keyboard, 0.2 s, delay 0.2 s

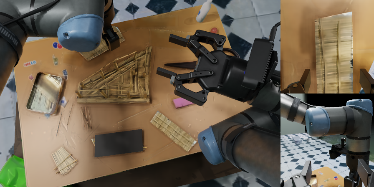R 49 482 221, -94 0 35, 35 0 94, 67. L -100 698 373, 0 100 0, -53 0 85, 68. Camera 722, 0 96 28, 100 0 0

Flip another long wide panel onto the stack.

L> f6 w1 x1
